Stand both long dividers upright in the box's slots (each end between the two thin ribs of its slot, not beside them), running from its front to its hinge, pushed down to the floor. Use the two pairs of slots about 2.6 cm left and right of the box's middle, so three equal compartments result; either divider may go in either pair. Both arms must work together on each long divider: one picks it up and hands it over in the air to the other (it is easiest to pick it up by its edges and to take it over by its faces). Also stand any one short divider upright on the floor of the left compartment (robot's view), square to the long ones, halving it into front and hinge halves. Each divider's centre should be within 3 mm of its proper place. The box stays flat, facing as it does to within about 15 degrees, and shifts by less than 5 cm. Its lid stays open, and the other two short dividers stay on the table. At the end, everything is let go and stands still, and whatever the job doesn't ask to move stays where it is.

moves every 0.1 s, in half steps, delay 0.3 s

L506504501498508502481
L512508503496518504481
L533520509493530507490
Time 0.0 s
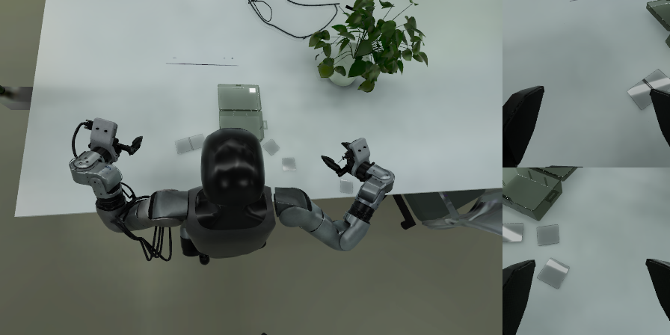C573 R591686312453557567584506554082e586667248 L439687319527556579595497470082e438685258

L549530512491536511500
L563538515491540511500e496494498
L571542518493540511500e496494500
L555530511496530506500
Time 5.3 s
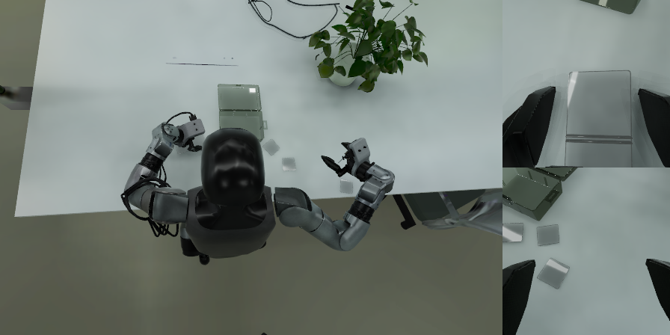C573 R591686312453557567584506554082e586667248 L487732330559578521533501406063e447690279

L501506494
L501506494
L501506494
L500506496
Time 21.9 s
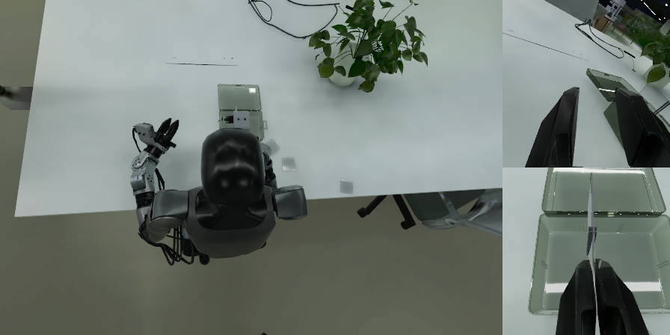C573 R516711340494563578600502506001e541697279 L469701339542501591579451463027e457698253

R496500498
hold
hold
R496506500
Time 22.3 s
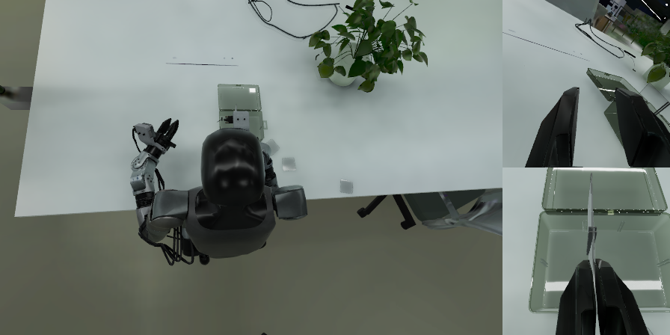C573 R516711339493563577600503506001e542697280 L469701339542501591579451464027e457698253

R492510501
R494514501
R502516502
R506514501
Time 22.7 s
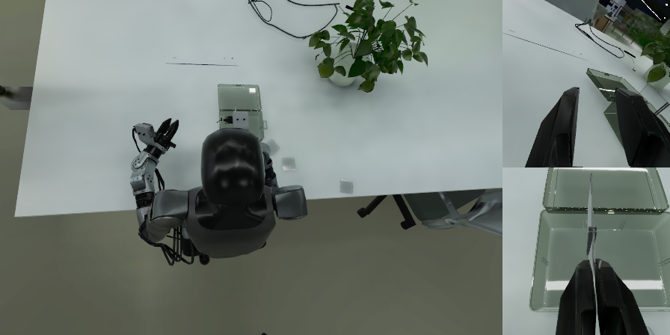C573 R516711339493563577600502507001e542697280 L469701339542501591579451463027e457698253

R506514501
R506514501
R506514501
R506512501
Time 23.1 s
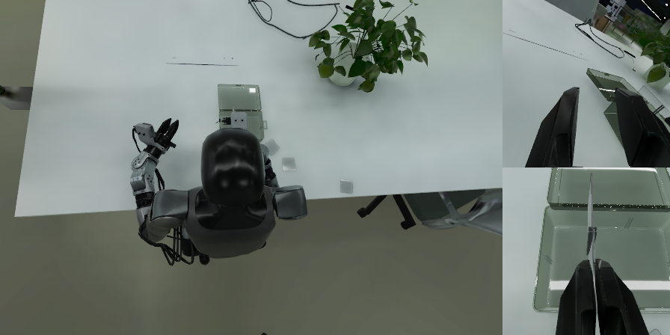C573 R514713339492563577600503508001e543697279 L469701339542501591579451463027e457698253

R506510501
R506506501
R506504501
R506504501
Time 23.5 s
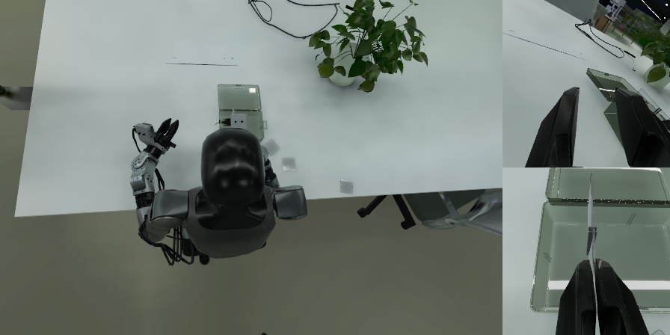C573 R514715339492564577600503508001e545697279 L469701339542501591579451463027e457698253

R506504501
R508502501
R506502501
hold
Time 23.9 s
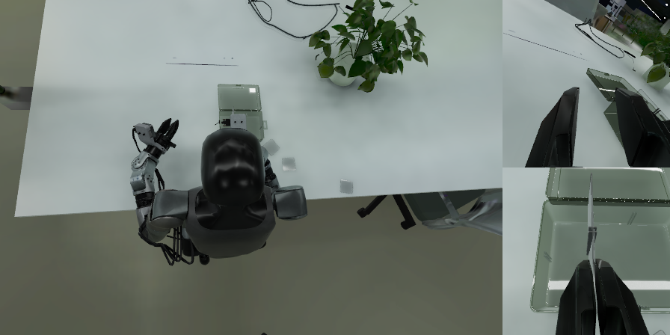C573 R514715339492563577600503508001e545697279 L469701339542501591579451463027e457698253

hold
hold
hold
R502502502
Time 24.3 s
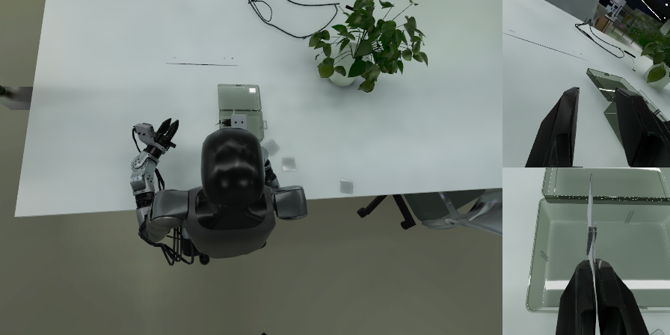C573 R515716339493564577600502507001e545697278 L469701339542501591579451463027e457698253

R502504504
R502506502
R500508500
R500508500
R500508500
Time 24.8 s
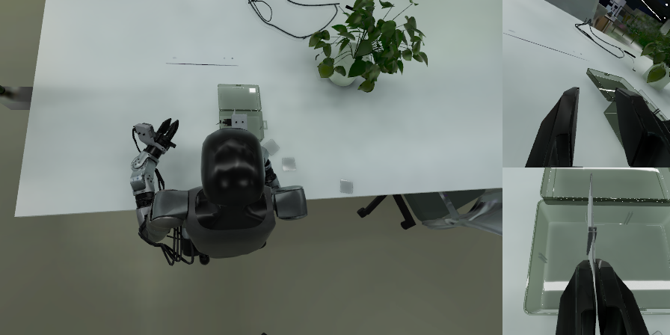C573 R515716340493563577600503507001e545697278 L469701339542501591579451463027e457698253

R500508500
R500508500
R500508500
R500508500
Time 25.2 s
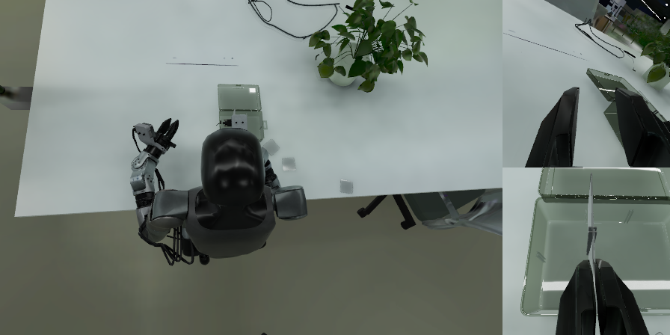C573 R515717340493563577600503507001e546697278 L469701339542501591579451463027e457698253

R500508500
R500508500
R500512500
R500514500
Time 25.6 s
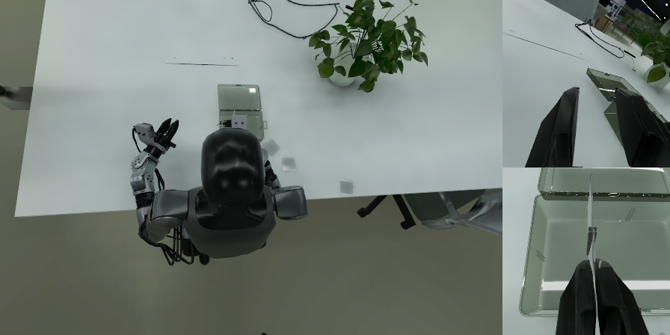C573 R515718340493563577600503507001e547697278 L469701339542501591579451463027e457698253

R500512500
R500512500
R500514500
R500510500
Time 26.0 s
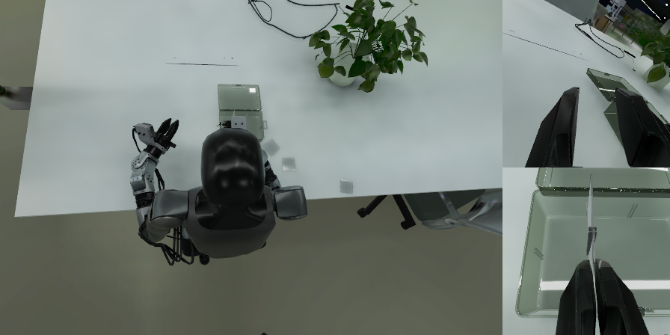C573 R515720340493563577600503507001e547697277 L469701339542501591579451463027e457698253

R500510500
R500512500
R502512500
R502512500
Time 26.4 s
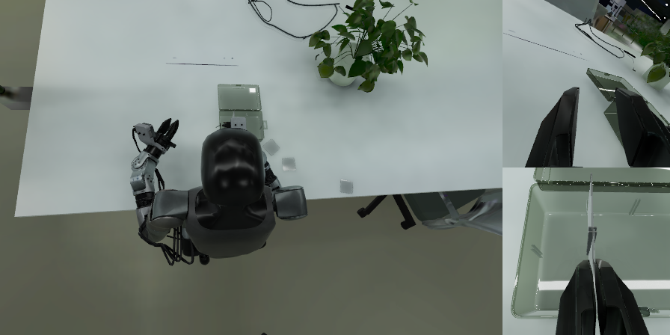C573 R515722340493563577600503507001e548698277 L469701339542501591579451463027e457698253

R502512500
R500510500
R500506498
R502506498
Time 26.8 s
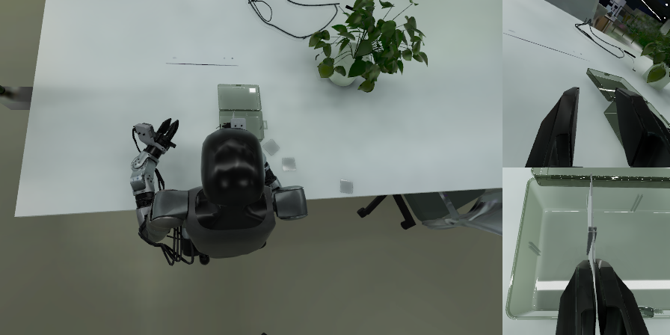C573 R515724340493563577600503507001e548698276 L469701339542501591579451463027e457698253

R502506498
R502506498
R500506496
R500506496
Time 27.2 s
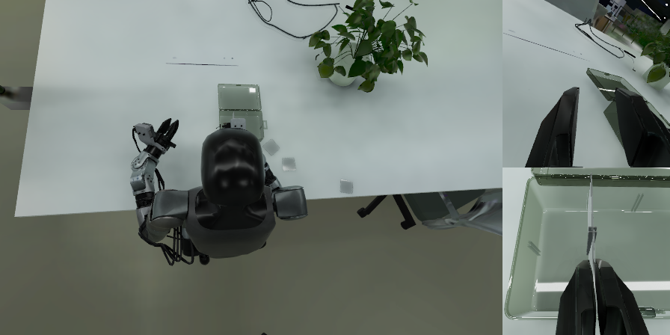C573 R515724340493563578600503506001e549698276 L469701339542501591579451463027e457698253

R502506498
R500500500500500500500
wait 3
R500500500500500500517
R500500500500500500517
R500498500500500500511
R498496502
R498496502
R498496502
R498496502
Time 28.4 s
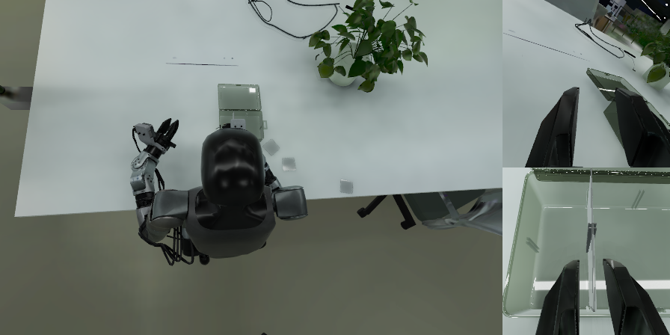C573 R515725340493563577600503507016e549698276 L469701339542501591579451463027e457698253

R498496502
R498496502
R498496502
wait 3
R501476490500500500540
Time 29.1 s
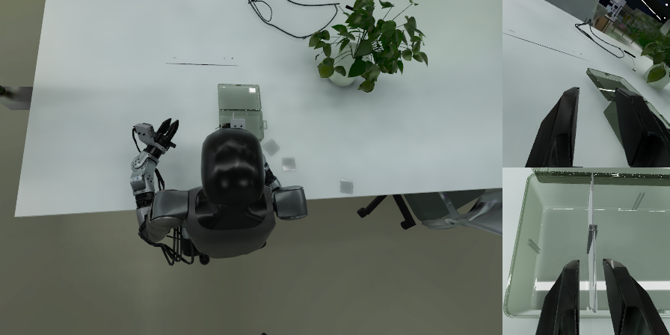C573 R515724340493563577600503507016e549698276 L469701339542501591579451463027e457698253

R502450480500500500540
R496440478508488505533
R490446481513476507514
R483460487517468508505
R473468488517462509500
